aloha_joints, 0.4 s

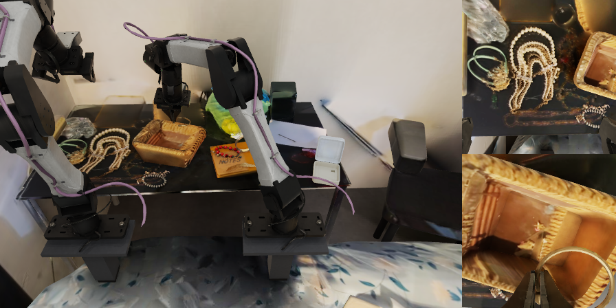R joints 43 124 113 -69 1 44, 340 63 142, 13 11 -99, -1 -99 -11, 3. L joints 13 74 90 -78 5 10, 275 296 315, 46 1 -89, 2 -100 0, 90. Camera -490 -121 713, 75 1 -66, 0 -100 -1
[0.218, 1.295, 1.568, -1.368, 0.094, 0.178, 1.00, 0.744, 2.172, 1.976, -1.205, 0.009, 0.763, 0.04]

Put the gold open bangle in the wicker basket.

[0.218, 1.295, 1.568, -1.368, 0.094, 0.178, 1.00, 0.768, 2.262, 1.875, -1.008, -0.007, 0.773, 0.00]
